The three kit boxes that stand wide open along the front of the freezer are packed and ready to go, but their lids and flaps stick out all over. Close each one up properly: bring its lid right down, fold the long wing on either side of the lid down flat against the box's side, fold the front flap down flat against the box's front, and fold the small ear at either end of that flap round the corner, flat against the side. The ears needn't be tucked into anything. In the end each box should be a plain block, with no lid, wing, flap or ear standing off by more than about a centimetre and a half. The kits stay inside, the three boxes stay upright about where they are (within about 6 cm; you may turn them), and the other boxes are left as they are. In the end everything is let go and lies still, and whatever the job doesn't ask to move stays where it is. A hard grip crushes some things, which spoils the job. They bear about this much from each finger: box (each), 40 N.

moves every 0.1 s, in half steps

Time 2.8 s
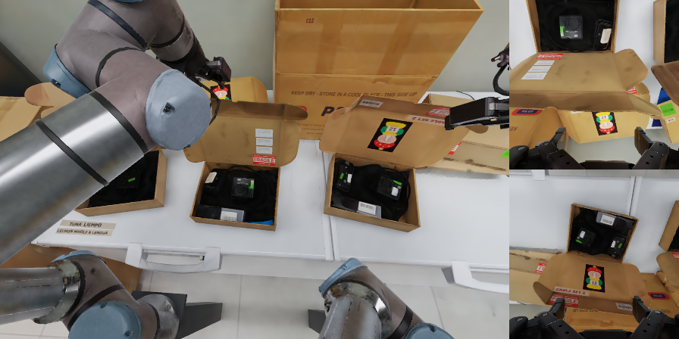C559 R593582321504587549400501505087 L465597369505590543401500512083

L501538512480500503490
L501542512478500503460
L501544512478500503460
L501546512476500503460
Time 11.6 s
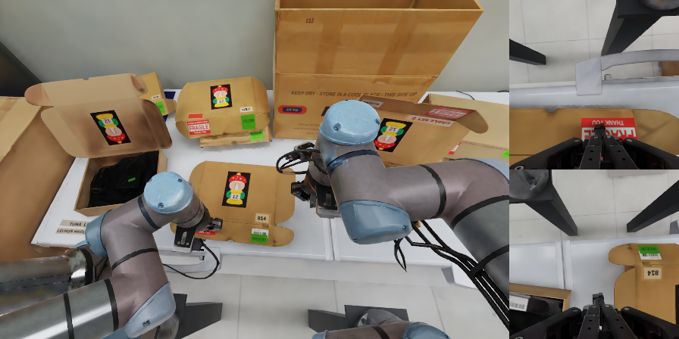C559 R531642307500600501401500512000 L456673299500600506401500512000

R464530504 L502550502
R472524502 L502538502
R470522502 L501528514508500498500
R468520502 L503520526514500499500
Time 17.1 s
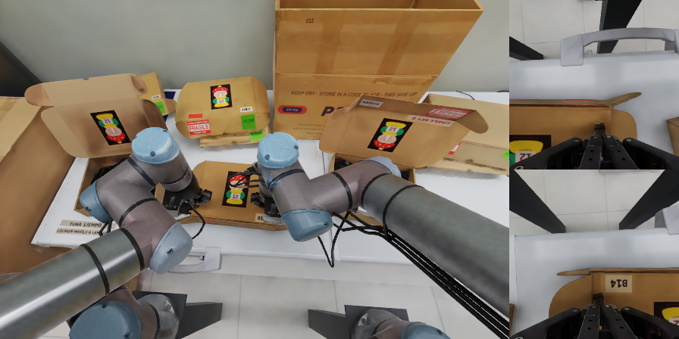C559 R507665311500600499401500512000 L448665317500600501401500512000

R526510505 L469510524
R536508504 L469508520
R544508504 L467508516
R548506505 L467508516
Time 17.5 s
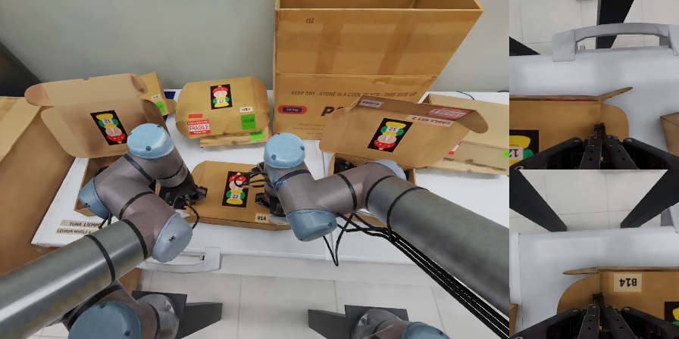C559 R510667311500600499401500511000 L444666319500600500401500512000

R548506505 L465508514
R550506505 L465508514
R542504504 L469506512
R532510502502500502500 L477518509498500498500
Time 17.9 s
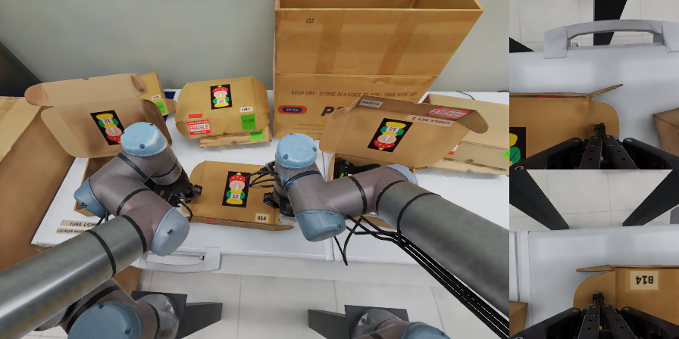C559 R516668311499600499401500511000 L440667321500600500401500512000

R524518501502500504500 L484528505498500494500
R516524501502500506500 L490538501498500492500
R512530501502500508500 L494544500499500490500
R508532500501500510500 L496548500499500488500
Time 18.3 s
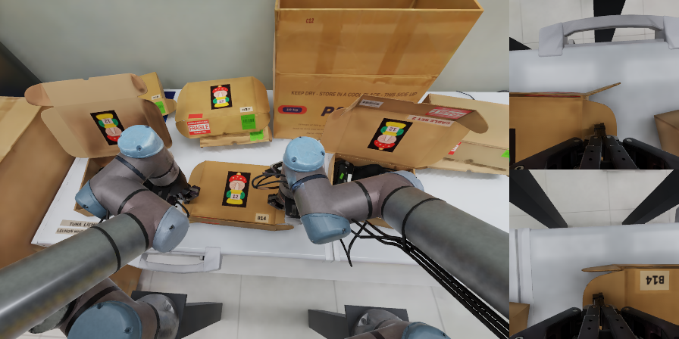C559 R518671311497600499401497511000 L438671321503600499401503512000

R508536500501500510500 L496548500499500488500
R508536500501500510500 L496550500499500488500
R508534500501500510500 L496548500499500488500
R506532500501500510500 L510540497497500482500
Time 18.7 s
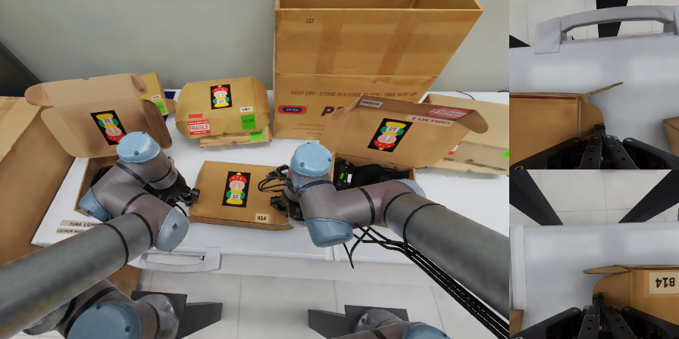C559 R519675311493600500401493511000 L438677322508600499401508512000

R504530500501500510500 L522530495497500474500
R502528500501500510500 L534522494496500468500
R502524500502500508500 L534514494498500470500
R500520500502500508500 L526508495497500476500
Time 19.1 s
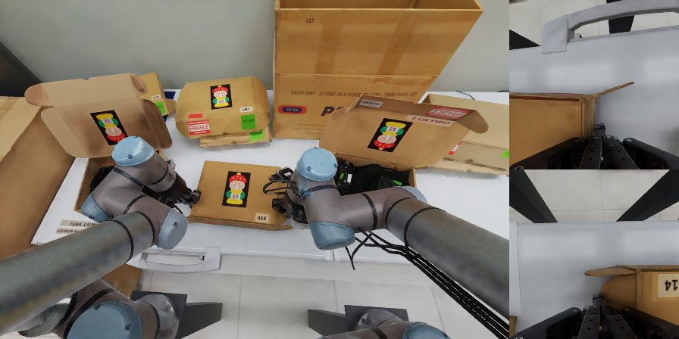C559 R519679311489599500401489511000 L441680321519598497403519512000

R500516502502500508500 L516504497499500482500
R488510503501502512500 L498496498498500492500
R478508505501502514500 L482490501500500500500
R468506504503502518500 L470486502502500506500
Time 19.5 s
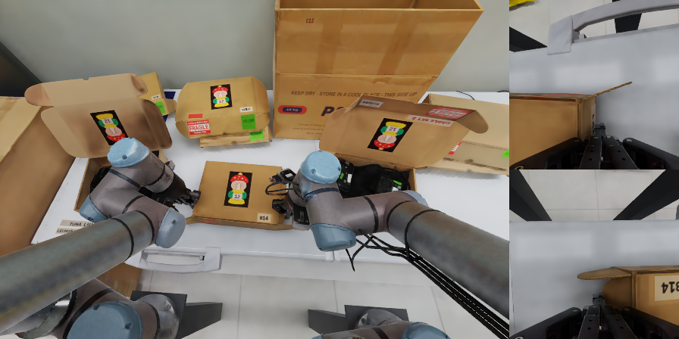C559 R518680311484599501402484512000 L442680321524597497404524512000

R462504506503500520500 L462482504501500510500
R462502506503500518500 L462482504501500512500
R472502504501500516500 L470478500501500512500
R482502501501500512500 L480476499501500510500
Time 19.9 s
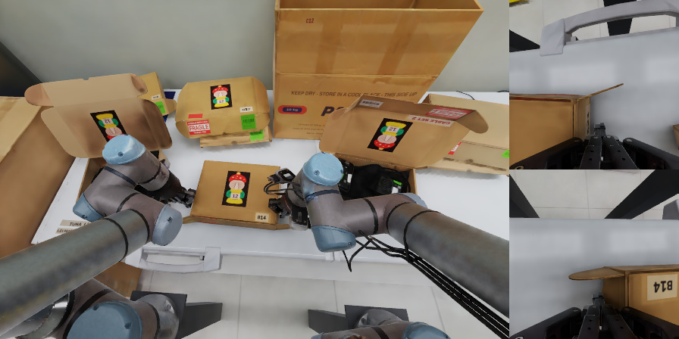C559 R514680312477597502403477512000 L437677321520598497403520512000

R500458492498500492500 L496456492503500514500
R517416481495500474500 L509440484503500516500
R515394451494500458500 L513424453504500528500
R508384424495498450500 L510414422506500538500
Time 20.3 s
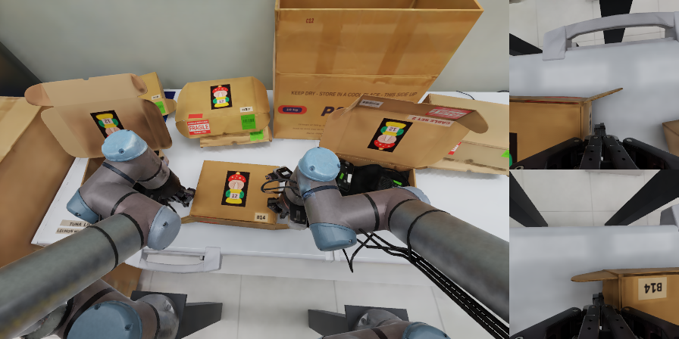C559 R514674309484599500402485512000 L438671319512599498401512512000

R503414420496498460500 L505436418504500532500
R498446424500498472500 L498460424505500524500
R498474436501500484500 L494486436503500514500
R499494446500500492500 L493502444502500508500
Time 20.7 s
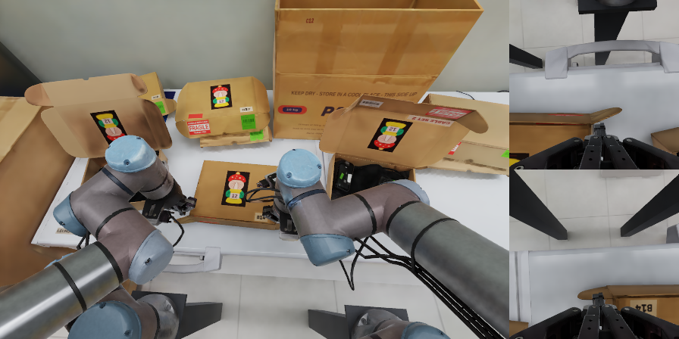C559 R514666300498600499401498512000 L438665310501600499401501512000

R499506450 L493512450
R499512452 L493516452
R499514454 L493518452
R500522466 L494526466
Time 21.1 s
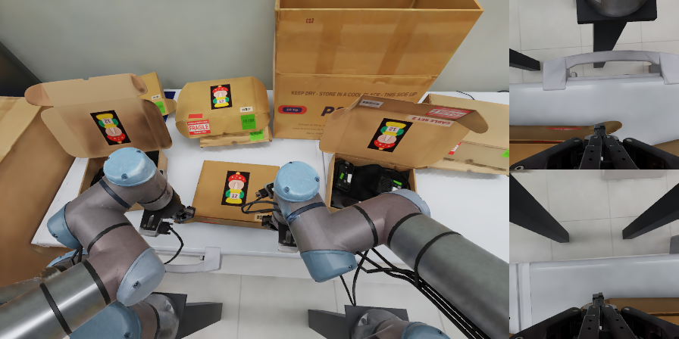C559 R514667294499600498401499512000 L437666304500600500401500512000

R503530480 L493534478
R505538490 L495540490
R506542498 L496544498
R508546502 L496548502
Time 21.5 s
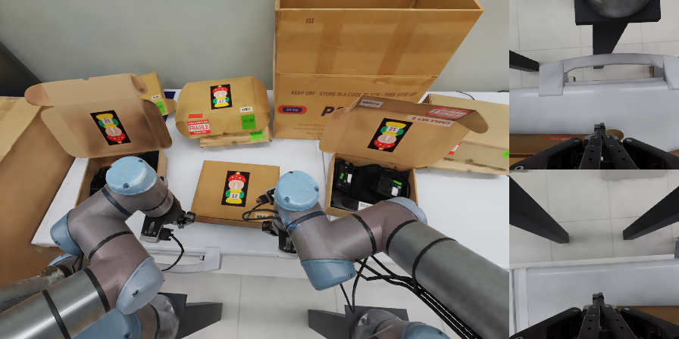C559 R514672292499600499401499512000 L437671302500600499401500512000

R508546504 L496548504
R509538511 L497542516500500496500
R509528515502500504500 L499534526500500492500
R511520521502500506500 L502526534499500488500
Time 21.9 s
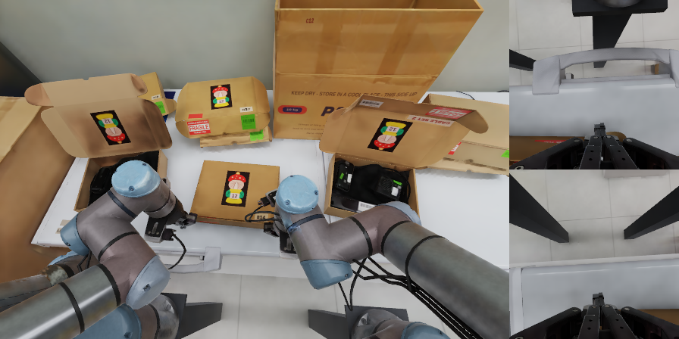C559 R515676293499600499401499512000 L437676304501600499401501512000

R511514523502500508500 L504522540499500486500
R511510525501500510500 L503518544499500484500
R511508527501500510500 L505516546499500482500
R509508527502500508500 L505514544499500484500
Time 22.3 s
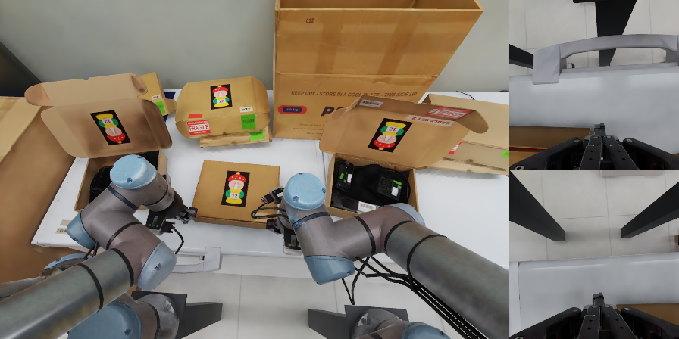C559 R516678296495600499401495512000 L437678308507600499401507512000

R508506529502500508500 L511512545499500482500
R508506531502500508500 L518508543499500482500
R510506533501500510500 L524506541497500480500
R510506533501500510500 L528504542497500478500
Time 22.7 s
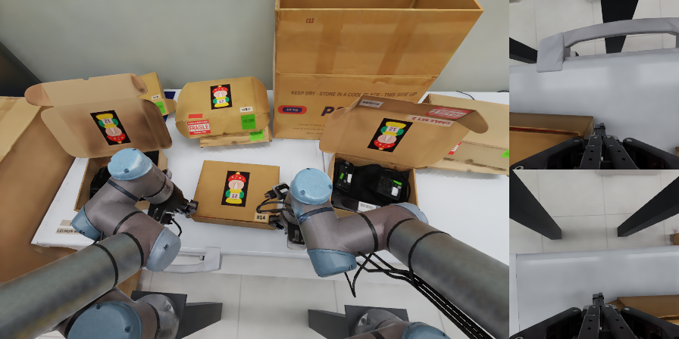C559 R517679299492600500401492512000 L439679314515599498402515512000

R510506535501500510500 L530504540497500478500
R508506529502500508500 L526502532499500482500
R506504528502500508500 L519502523499500486500
R504504528502500506500 L511500515499500488500
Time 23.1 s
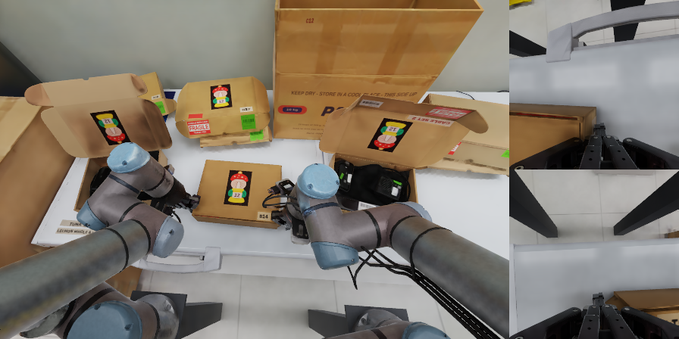C559 R518680303488599500401488512000 L442680317522597497403523511000

R492502530501500510500 L495494510500500494500
R482502531503500514500 L484490507500500500500
R472500532503500516500 L472484506502500506500
R466500534503500518500 L464482504501500510500
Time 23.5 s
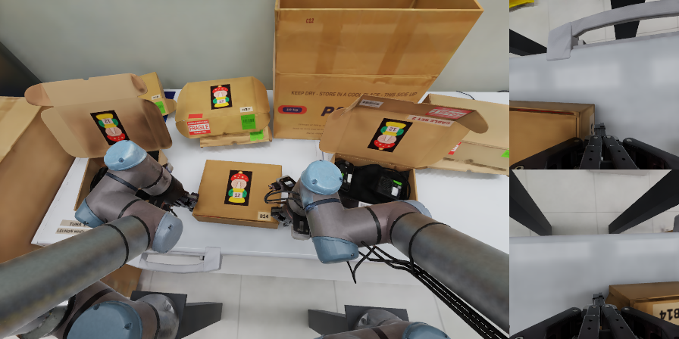C559 R516680306483598501402483512000 L440679318523597496403524511000

R464500534503500518500 L462480506503500512500
R472500526503500516500 L470476504501500512500
R481500517503500514500 L480472503501500510500
R501458510500500494500 L492452502501500514500
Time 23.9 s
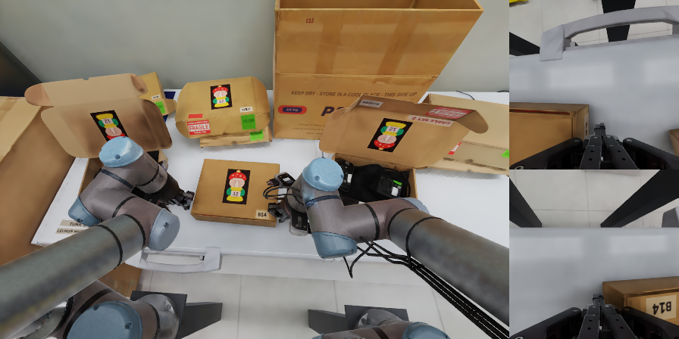C559 R513680308478597501403478511000 L437676319519598497402519512000

R500500500500500500500 L500500500500500500500
R500500500 L500500500500500500500
R500510498 L500510500
R500510496 L498508498
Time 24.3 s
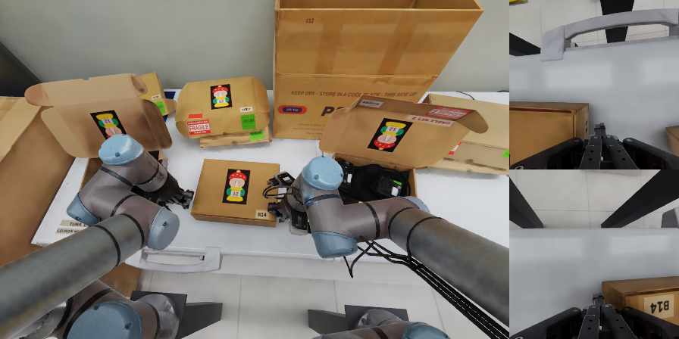C559 R513680308478597501403478511000 L437675319518598497402518512000

R500506498 L498504498
hold
hold
hold
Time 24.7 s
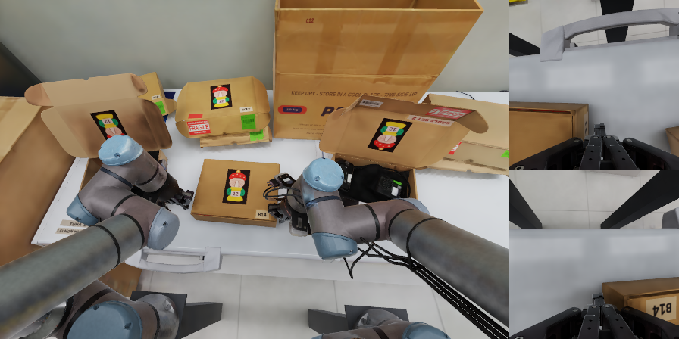C559 R513680308477597501403477511000 L436676319518598497402518512000

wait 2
R531466518502502496500 L480468529502496502500
R562434534504504492500 L459436556504494504500
R589402551507506488500 L439406583506490506500
R609380560511508487500 L424386600506488508500
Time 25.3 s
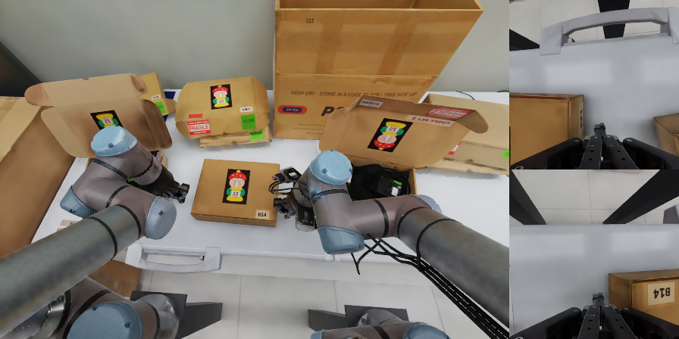C559 R519674311480598503403480512000 L433670324517599499402517510000

R619370565511508487500 L418374607508488508500
R593398549509506488500 L435402584506490508500
R595394550509506488500 L433400584506490508500
R599392552509506488500 L431398588506490508500
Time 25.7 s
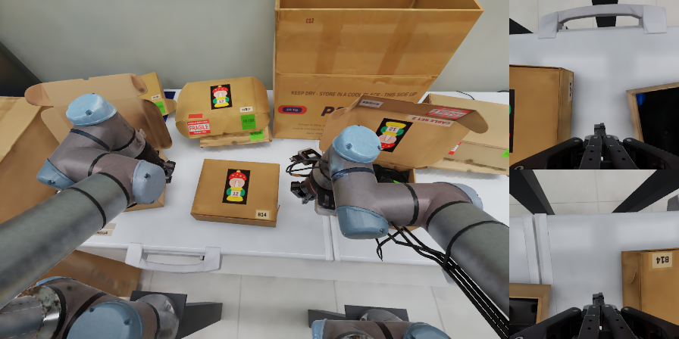C559 R532661318485599507402484515000 L424657336514599502401513505000

R609380558511508489500 L422386598506488508500
R617370563511508487500 L418376606506488508500
R591398549509506490500 L435404582504490506500
R595396550509506488500 L433400584504490508500
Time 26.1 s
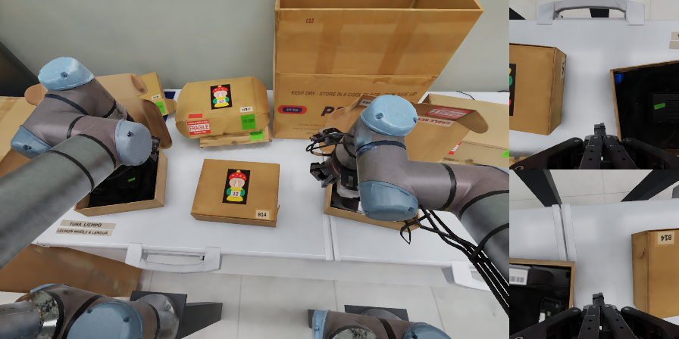C559 R544647325490599512402488517000 L415643347510599505401510501000

R597392552509508488500 L431398586504490508500
R609380558511508487500 L424388596506488508500
R617370563511508487500 L418378606505488510500
R591398549509506490500 L435404582506490508500
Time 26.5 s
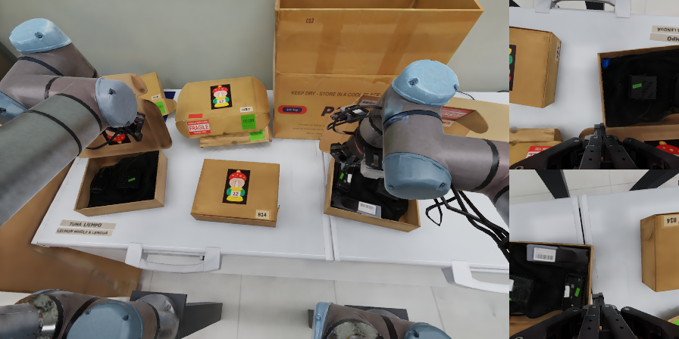C559 R557634332495599516402492520000 L407631359507600507400507497000

R595396550509506490500 L433402584506490508500
R597392552509508488500 L431398586506490508500
R609382556511508487500 L424388596506488508500
R617372563511508487500 L418378606506488508500
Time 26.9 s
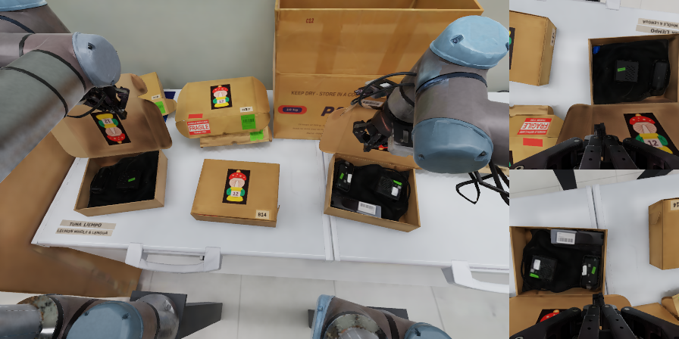C559 R568621338500598520403496522000 L399618369503599510400504492000

R591400547509506488500 L435404582504490506500
R595396550509506488500 L433402584504490506500
R578400575517506491500 L446404599508494506500
R568396602523504489500 L455400620512496505500
